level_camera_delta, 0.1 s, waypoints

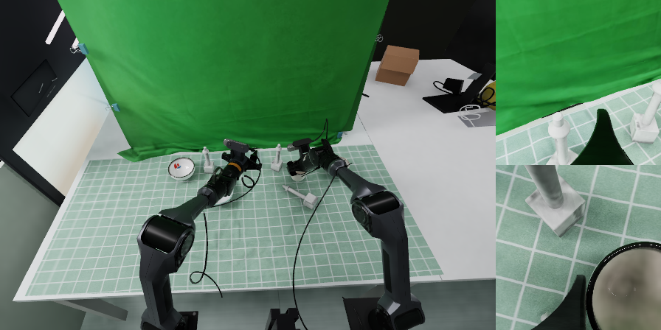R 194 789 628, -14 89 44, 95 0 31, 75. L -10 663 608, 36 32 88, 92 1 -38, 45. Camera 855, -2 77 63, 100 2 0

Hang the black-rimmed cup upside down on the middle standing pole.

R500500500501501500493 L500500500501501500499
